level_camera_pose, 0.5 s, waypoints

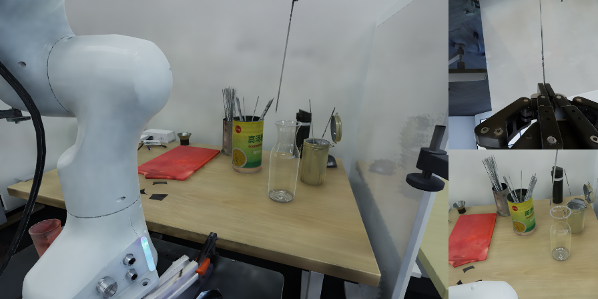R 165 -175 626, 70 65 -30, 53 -20 82, 4. Camera 386, 0 31 95, 100 0 0
R541456407570565470553480582004

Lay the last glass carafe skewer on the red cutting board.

R504465443542590487561483577000
